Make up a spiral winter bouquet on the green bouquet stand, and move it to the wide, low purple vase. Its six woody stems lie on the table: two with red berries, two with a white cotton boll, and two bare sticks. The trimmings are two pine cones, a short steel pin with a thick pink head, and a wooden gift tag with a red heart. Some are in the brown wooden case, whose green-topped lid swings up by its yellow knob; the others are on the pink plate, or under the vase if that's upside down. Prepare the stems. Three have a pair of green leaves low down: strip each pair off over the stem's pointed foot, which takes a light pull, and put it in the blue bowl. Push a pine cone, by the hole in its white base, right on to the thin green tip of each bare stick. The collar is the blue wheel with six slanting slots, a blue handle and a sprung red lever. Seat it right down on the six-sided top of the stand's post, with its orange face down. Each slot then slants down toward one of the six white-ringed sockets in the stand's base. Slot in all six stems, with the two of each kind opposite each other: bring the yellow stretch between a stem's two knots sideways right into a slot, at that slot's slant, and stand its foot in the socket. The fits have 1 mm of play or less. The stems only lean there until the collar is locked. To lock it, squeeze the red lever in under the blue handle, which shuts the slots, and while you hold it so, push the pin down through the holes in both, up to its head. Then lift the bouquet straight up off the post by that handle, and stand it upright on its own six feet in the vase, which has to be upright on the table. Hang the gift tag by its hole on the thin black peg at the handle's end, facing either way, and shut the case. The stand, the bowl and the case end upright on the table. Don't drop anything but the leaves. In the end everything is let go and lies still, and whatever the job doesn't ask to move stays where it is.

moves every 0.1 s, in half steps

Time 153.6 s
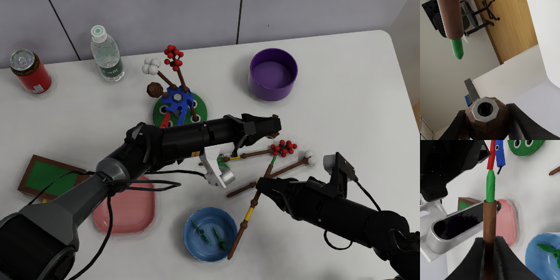C569 R520697303427549547552585493007 L529692326594520526473592528029

R498478498507498505494 L518474482496518483490
R498480498507500505494 L514476486498516486490
R498480498507500505494 L510478487497512488490
R498480498505500505494 L507480489497512488490
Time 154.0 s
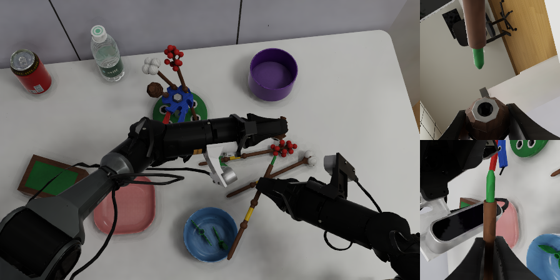C569 R520696302426548548552586494007 L532690324598513517483594528029

R498484498503500504494 L508482487497512490490
R498488500 L508480487497514490490
R498492500 L505482489497512490490
R498494500 L503486492499508492490
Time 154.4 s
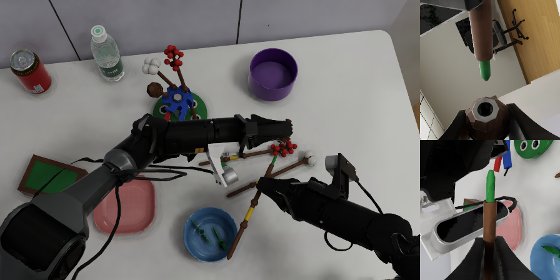C569 R520695302426546549550586495007 L534688322599509511488595529029

R498494500 L498488498498504496490
R498496500 L498490500
L498490502
L498490500
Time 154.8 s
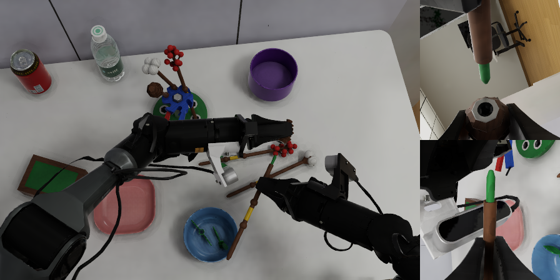C569 R520695302426546549550586495007 L534688322599508510489595528029

L498492500
L498494500
L498496500
hold
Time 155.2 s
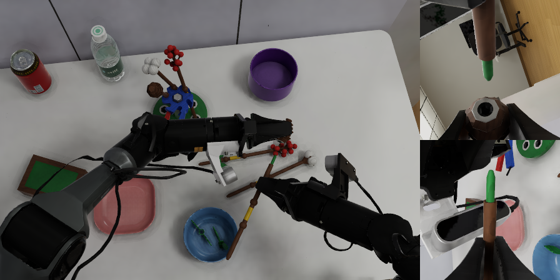C569 R520695302426546549550587495007 L533687322599508509490596528029

hold
L500498496
L501498494502498498490
L501502492
L499506488502496498490
L502506484
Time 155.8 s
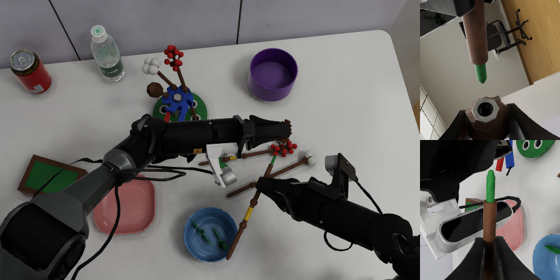C569 R520695302426546549550587495007 L533688321599507511490595528029

L502504482
L504502482500498498490
L502502484
L503500488
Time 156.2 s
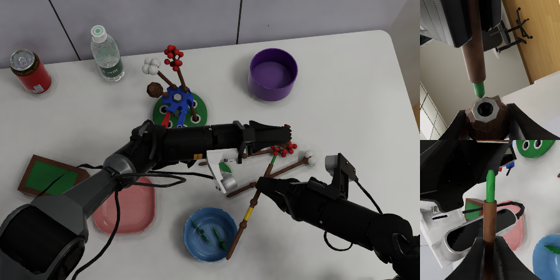C569 R520695302426546549550587495007 L533689320599507511490595528029

L503498490
L503496492
L503498492
L503498492
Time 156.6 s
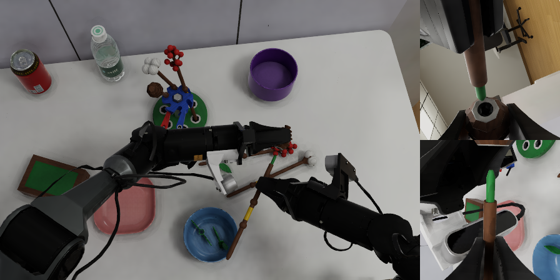C569 R520695302426546549550587495007 L533689319599506511491595528029

L503498494
hold
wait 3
L498502500
L496502498
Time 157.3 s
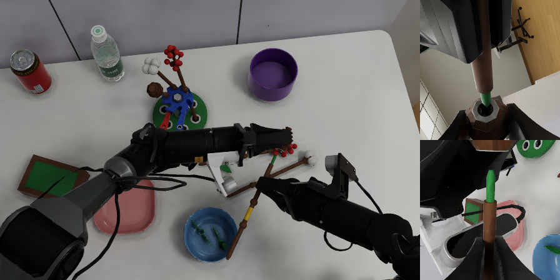C569 R520695302426546549550587495007 L533689318599506511491595529029

L496502498
L496502498
L496500498
L496500498
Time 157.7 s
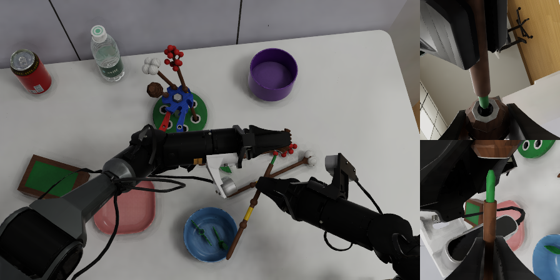C569 R520695302426546549550587495007 L533689318599506512490595528029

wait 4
L498498500
L496498500
L496500498500502500490
L494500497
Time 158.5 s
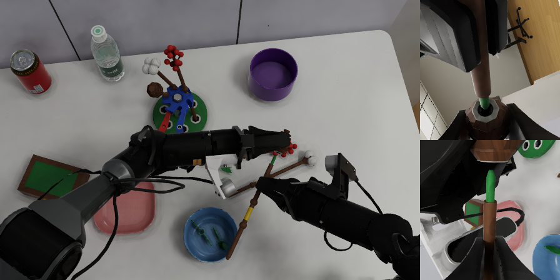C569 R520695302426546549550587495007 L533689317599507512490595529029

L494500497500504500490
L494500497
L496500498
L496500498
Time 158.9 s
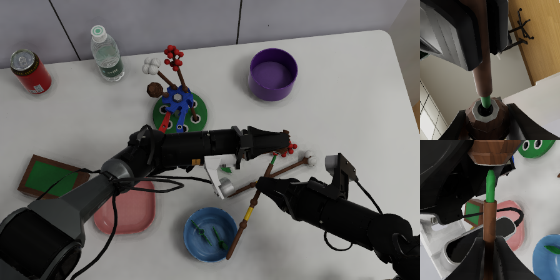C569 R520695302426546549550587495007 L532689317599506511491595529029

hold
hold
hold
hold
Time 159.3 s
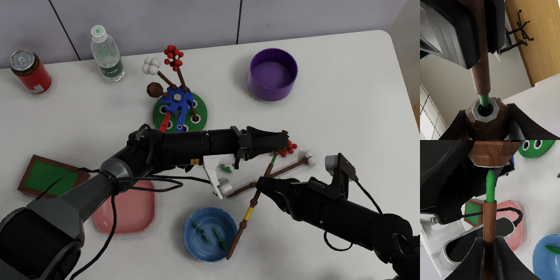C569 R520695302426546549550587495007 L532689317599506510491595528029

hold
hold
L500498498
L500498496502500498490
L499502492
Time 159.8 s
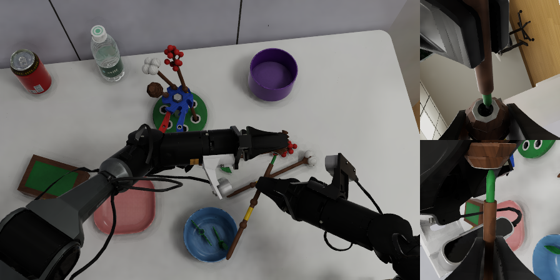C569 R520695302426546549550587495007 L532689317599506510491595529029

L497504490
L497504488
L497504488
L497502490
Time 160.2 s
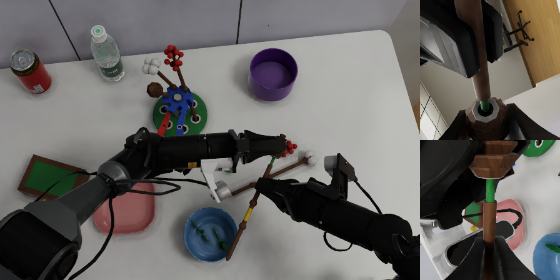C569 R519695302425546548550587496007 L531689315599506510491595529029

L499502490
L501502490
R503500504 L501502492
R503500504 L501502494
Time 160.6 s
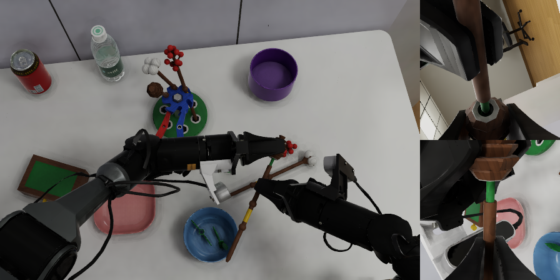C569 R519695301425546548550587496007 L531690315599506510491595530029

R503500504 L503502494
R502500504 L503502494
R502500504 L501500494
hold
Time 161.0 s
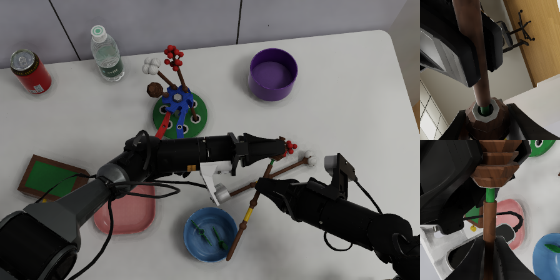C569 R520695302425546548550587496007 L531690314599506510491595529029

hold
hold
L500502496
L499502494
L495502489
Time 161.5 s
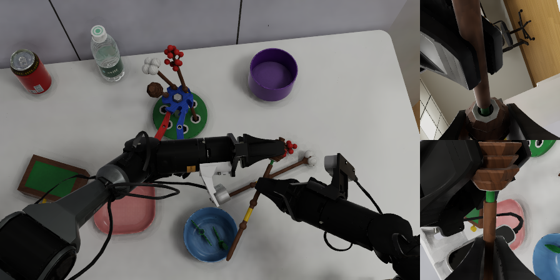C569 R520694302425546548550587496007 L530690314599506510491595529029

L494504485
L495504489
L495502489498500500490
L493504487
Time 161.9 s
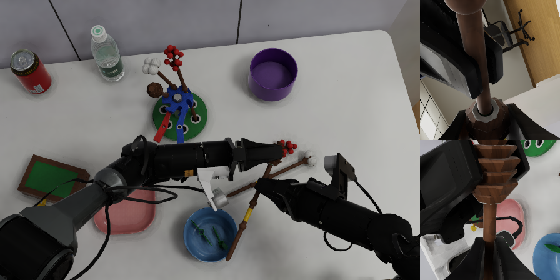C569 R519694302425546548550587496007 L529690312599506510491595529029

L495504489
L495504489
R503500504 L495504487
R503500504 L495504489
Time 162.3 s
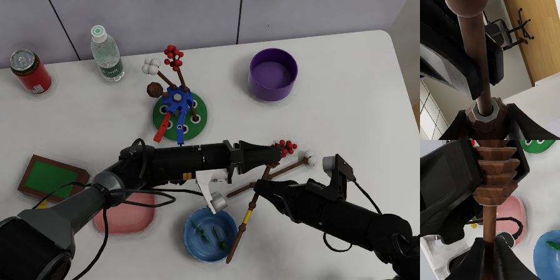C569 R519694301424546547550587497007 L529690311599506512491595528029

R505500505 L497504490
R505500507 L499504492
R505500507 L499504492
R505500507 L499502492
R505500507 L499504492
R505500507 L499504492
R505500507 L499502492
R503500506 L499502494
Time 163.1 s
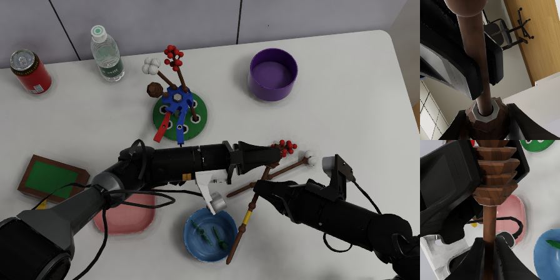C569 R519695301424546546550587497007 L528690311599506512491595528028

R505500507 L499502494
R505500507 L499502494
R505500507 L499502494
R505500507 L499502494
R505500507 L499502494
R505500507 L501502494
R505500507 L501502494
R505500507 L499502494
R505500507 L499502494
R505500507 L500504500500500502490
R505500507 L501506506
R505500507 L503504508
R505500507 L505504511
R505500507 L505502511498500502521
R503500506 L503504508498500502521
R502500504 L503504508498500502516
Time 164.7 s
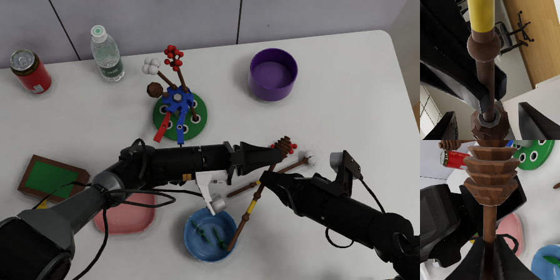C569 R522694306429545554550586494007 L529690310599506510491595529047

R485502478498486502494 L503502512
R478502469496482502494 L502502516
R479502471498484502494 L502502516
R484502480498488502494 L500504514
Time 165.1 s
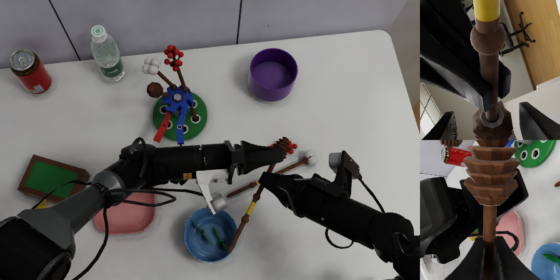C569 R521694304427545551550586495007 L529690311599506510492596528048

R490502487498492500494 L499506512
R495502491 L499506508
L499504506
L500500504
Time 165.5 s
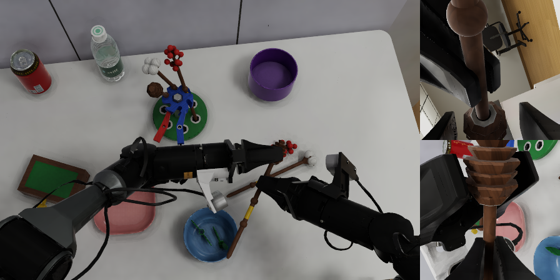C569 R520694303425545549549587496007 L529691312599507511491596528048

L488496501
L476494495502500498500
L463494491
L449492486
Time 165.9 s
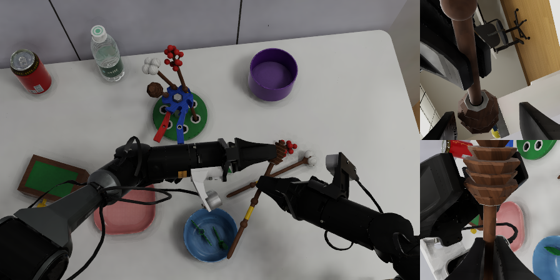C569 R520694303426545549550587496007 L525691313599507512490596527048

L454490482504504498500
L460490479504506498500
L463498493496500498538
L463506506486494498538
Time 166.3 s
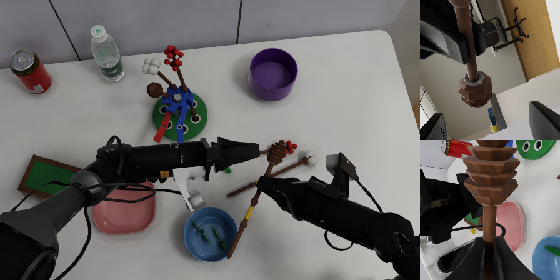C569 R520694303426545549550587496007 L519691313599507513490596527063

R499504522503504494494 L453516523476488497522
R497506542505506489494 L442520533470482496500
R497506540507506489494 L453514525476486497500
R499512558510510483494 L453516523474486497500
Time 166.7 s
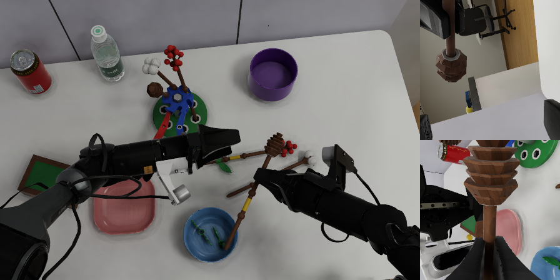C569 R519695307428547551553585496007 L510695319597510522488599511085

R499516572513514477494 L449520524472484495500
R499516574513514477494 L451520522474484495500
R496518580515514476494 L447524522472482495500
R494520584517514474494 L445526524470482494500
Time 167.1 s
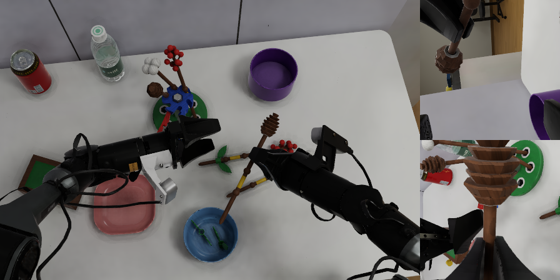C569 R518698319438553558563577497007 L501699325595512530488599496085

R495518576517512476494 L449526520472484495500
R493518578519512474494 L447530518472482495500
R486520581521512472494 L442536517468480494500
R487518571521510476494 L450534514472482495500
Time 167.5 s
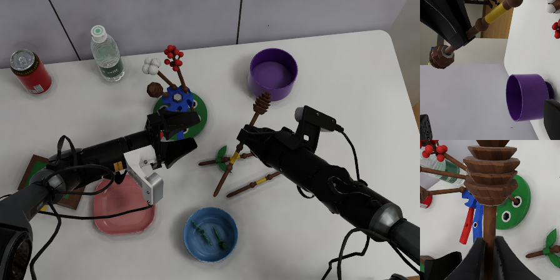C569 R515702331449556566574568500007 L492703329591515538492598480085

R485520573523510475494 L446536514470482494500
R481520574523510475494 L440540513468480494500
R482516562521508478494 L451538508472482495500
R478516564525506477494 L447542506470480494500
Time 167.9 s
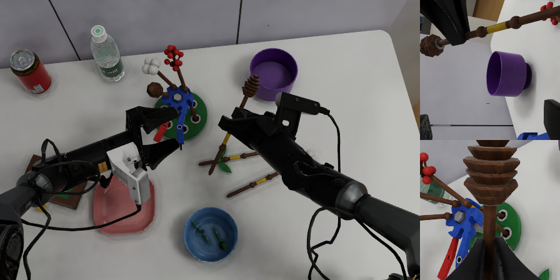C569 R512706342459554573582558503007 L483708332587519546498594465085

R472520567527508475494 L441548507466478494500
R477514554524506481494 L453540502470482494500
R471516553527506479494 L447542502470480494500
R468516553529504479494 L446544498469480492500
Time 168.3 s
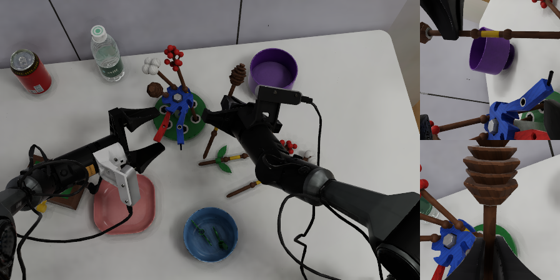C569 R507710349465551579587548507007 L475713334583524551504588453085

R470514545526504483494 L456540495473484493500
R474512535524502483494 L461538493475484493500
R474508529524502485494 L465532492478486495500
R477506527522502486494 L469532490478488495500
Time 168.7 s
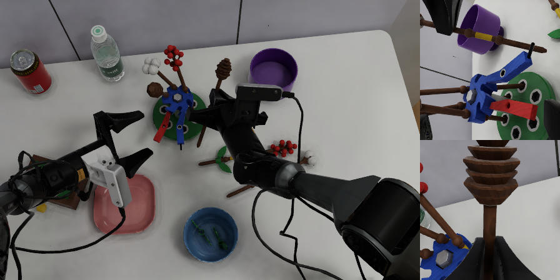C569 R501715356471544585592538512007 L467719334578529556512580442085

R479504524520502488494 L473528491483488494500
R486502518517502490494 L479522489484492496500
R488498515515502492494 L485520488486494496500
R491498511513502493494 L487516490488494497500
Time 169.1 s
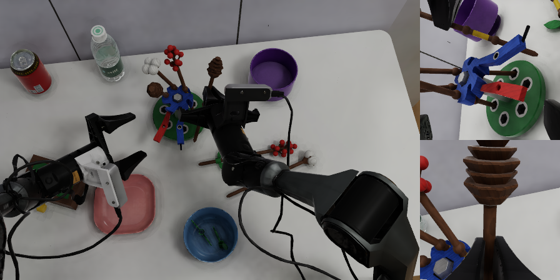C569 R498717358473539588593533514007 L463722334575531558517576437085

R491498511513500493494 L487518488490494497500
R491498511513500493494 L488518486488494497500
R489498511515500494494 L488518486488494497500
R491496507513502495494 L491514489490496497500
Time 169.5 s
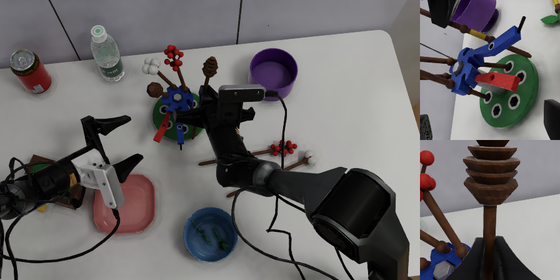C569 R495718360473537589594530516007 L461723334574533559520573435085

R497494506510502497494 L495512491494498497500
R502490504506502497494 L499510490
R503490504506502499494 L503508490
R503490504 L503504490
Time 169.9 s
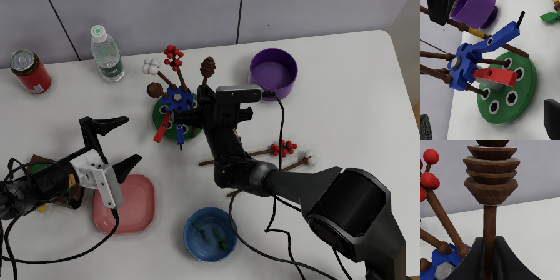C569 R495718360473535590594529517007 L460724333573533559521572434085

R504492502 L503504490
R504494502 L503502492
R502496502 L503500494
hold
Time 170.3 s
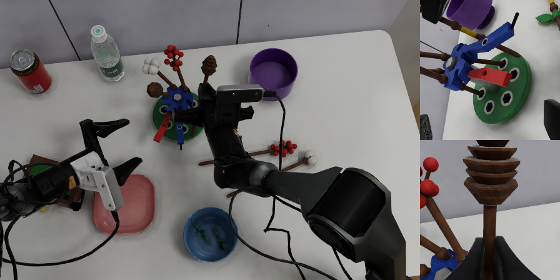C569 R495717360474533591594528516007 L460725332573534559521571433085

hold
hold
hold
hold
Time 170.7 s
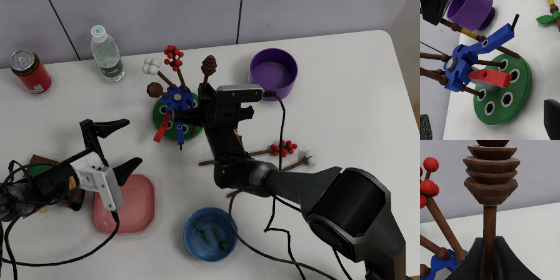C569 R495717360474533591595528517007 L460725332574533559521571433085

hold
R496502498
R494500497502500498494
R489500495504500498494
R486500496508502497494
R490498497506502499494
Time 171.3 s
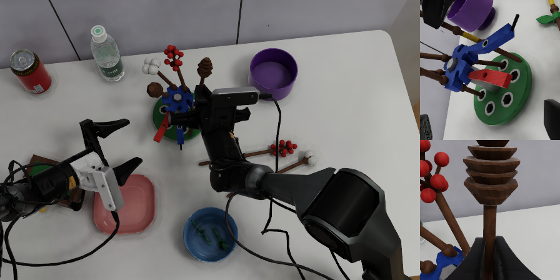C569 R493717360474531591595526518007 L460725332574533559521571433085

R492498497
R494498499504502500494
hold
hold
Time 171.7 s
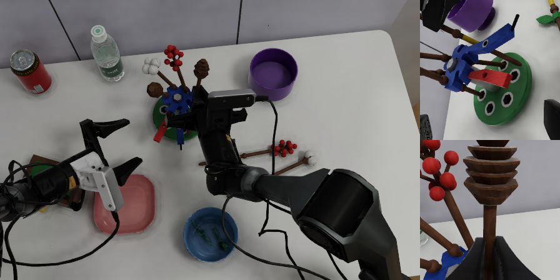C569 R492717359474529592595525519007 L460725332574533559521571433085

hold
hold
hold
hold
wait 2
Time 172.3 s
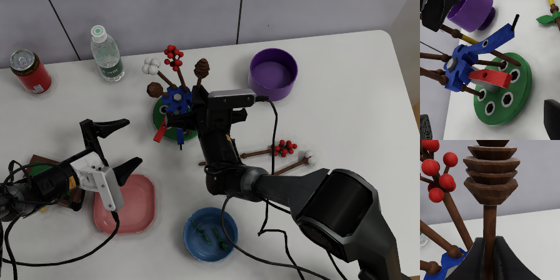C569 R492717359475529592595525518007 L460725332574533559521571433085

R500500502502504502494
R496500503504504502494
R494500503506504503494
R495500505506502501494
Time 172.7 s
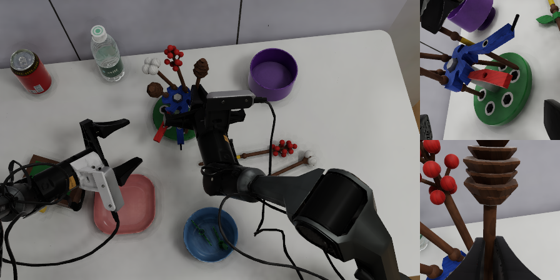C569 R491717360476527593595526517007 L460725332574533559521571433085

R495500507
R495502509
R493502509500500498494
R493504509
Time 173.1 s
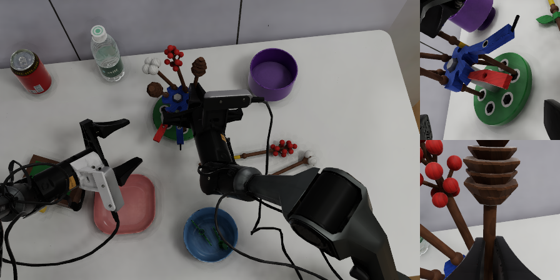C569 R490717361477525594595526517007 L460725332574533559521571433085

R495506509498498496494
R495508507497498496494
R495512505495498495494
R493512505495498495494
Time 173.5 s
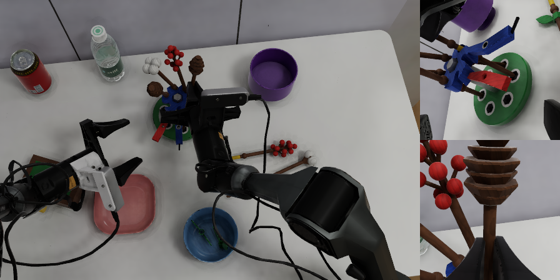C569 R489717362477526594595524517007 L460725332574533559521571433085

R496512503494498497494
R498510504494498497494
R500508502
R500508502
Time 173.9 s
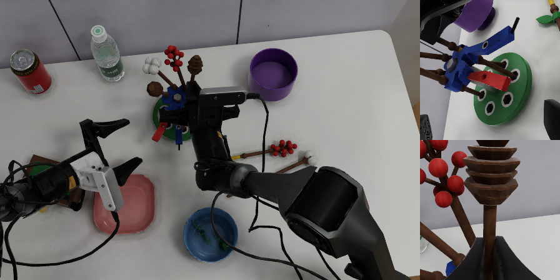C569 R489718362477527593596524517007 L460725332574533559521571433085

R500508502
R502506502
R500506500
hold
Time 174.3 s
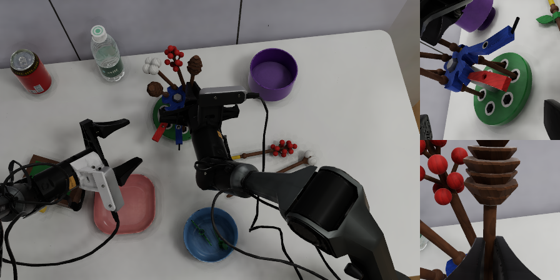C569 R489719362476528593596524517007 L460725332574533559521571433085

hold
hold
R500502500500498500514
R500502500500500500514
R500502498498500500509
